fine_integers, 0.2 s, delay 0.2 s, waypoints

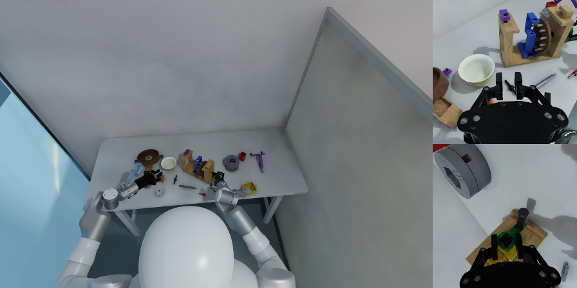R 576 -89 74, 78 11 -61, -61 37 -71, 25. L 556 214 151, 69 -66 -29, -69 -73 1, 15. Camera -57 -51 1142, 63 -3 -78, -3 -100 1
57571,-8854,7397,-13324,18515,-5151,2492,55610,21359,15133,20579,-8125,15278,1536

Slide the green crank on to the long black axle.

58151,-7629,7296,-13328,18640,-5244,0,55617,21368,15171,20615,-8053,15370,1417
